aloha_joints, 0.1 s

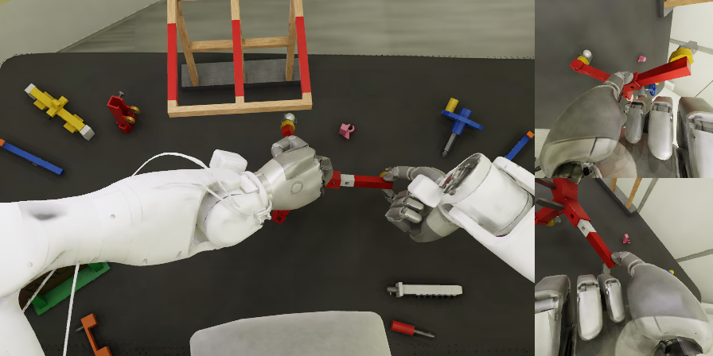R joints 88 -58 -11 99 59 -56 -30, 471 -166 121, 56 69 -45, 63 -1 78, 11, tips -44 -82 193, -43 -99 194, -28 -73 100, -8 -77 94, 10 -85 84. L joints 108 -29 -40 100 -138 -9 -20, 490 -19 155, 68 -13 -72, 25 -88 40, 19, tips -47 79 192, -46 107 191, -28 77 99, -7 79 94, 11 85 83. Camera 170 35 1015, 32 1 -95, 2 -100 0
[1.892, -0.500, -0.704, 1.744, -2.411, -0.154, -0.343, 0.20, -0.047, 0.079, 0.192, -0.046, 0.107, 0.191, -0.028, 0.077, 0.099, -0.007, 0.079, 0.094, 0.011, 0.085, 0.083, 1.536, -1.016, -0.201, 1.723, 1.029, -0.970, -0.521, 0.11, -0.044, -0.082, 0.193, -0.043, -0.099, 0.194, -0.028, -0.073, 0.100, -0.008, -0.077, 0.094, 0.010, -0.085, 0.084]

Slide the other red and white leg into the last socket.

[1.892, -0.500, -0.704, 1.744, -2.411, -0.154, -0.342, 0.00, -0.047, 0.079, 0.192, -0.046, 0.107, 0.191, -0.028, 0.077, 0.099, -0.007, 0.079, 0.094, 0.011, 0.085, 0.083, 1.634, -0.995, -0.325, 1.725, 1.122, -0.931, -0.468, 0.00, -0.044, -0.082, 0.193, -0.043, -0.099, 0.193, -0.028, -0.073, 0.099, -0.008, -0.077, 0.094, 0.010, -0.085, 0.084]
